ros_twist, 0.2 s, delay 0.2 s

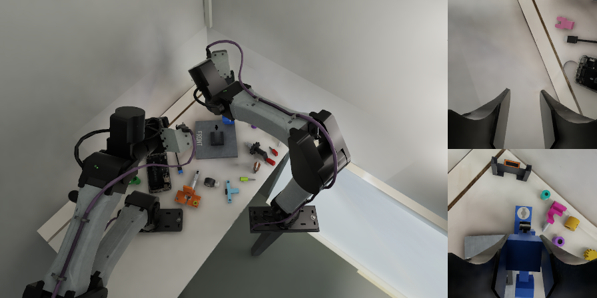R 356 -27 162, 81 -10 -58, -1 -99 16, 35. L 204 177 210, 77 -24 -59, -63 -17 -75, 36. Camera -192 -8 837, 47 -2 -88, -2 -100 1

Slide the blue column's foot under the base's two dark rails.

right_twist: {linear: {x: 0.000, y: -0.003, z: 0.000}, angular: {x: 0.00, y: -0.01, z: -0.02}}
right_gripper: {position: 0.020}
left_twist: {linear: {x: 0.000, y: 0.027, z: 0.023}, angular: {x: -0.36, y: 0.30, z: 0.13}}
left_gripper: {position: 0.035}
